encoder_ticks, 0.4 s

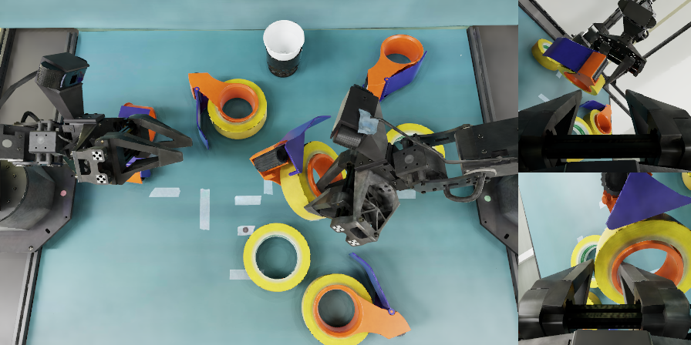R joints 2 -12 38 7 22 25, -31 -68 177, -8 67 -74, 87 -32 -38, 26. L joints 12 -25 70 19 -47 -64, 27 127 235, -1 -100 -1, -63 0 77, 50. Camera -135 -4 679, 28 4 -96, 1 -100 -4
2071,1908,2482,2127,2295,2338,26,2180,1769,2848,2263,1512,1322,50

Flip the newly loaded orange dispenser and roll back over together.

2093,1859,2528,2166,2079,2341,0,2180,1769,2848,2263,1512,1322,50
